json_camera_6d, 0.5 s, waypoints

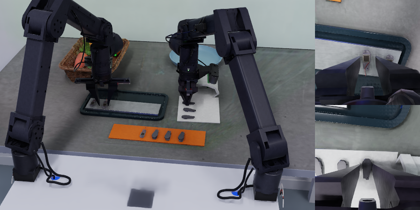R 96 -15 1432, 1 86 52, 5 -52 85, 20. L -172 -9 1404, 0 86 51, -100 0 1, 23. Camera 761, 0 -85 -53
{"right": {"position": [0.096, -0.015, 1.432], "rotation": [-0.999, -0.022, 0.050, 0.054, -0.517, 0.854], "gripper": 0.020}, "left": {"position": [-0.172, -0.009, 1.404], "rotation": [-0.013, 0.513, -0.858, -1.000, -0.004, 0.013], "gripper": 0.023}}

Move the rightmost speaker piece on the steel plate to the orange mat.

{"right": {"position": [0.096, -0.020, 1.432], "rotation": [-0.998, -0.035, 0.045, 0.056, -0.525, 0.849], "gripper": 0.009}, "left": {"position": [-0.171, -0.013, 1.404], "rotation": [-0.012, 0.529, -0.848, -1.000, -0.001, 0.014], "gripper": 0.008}}
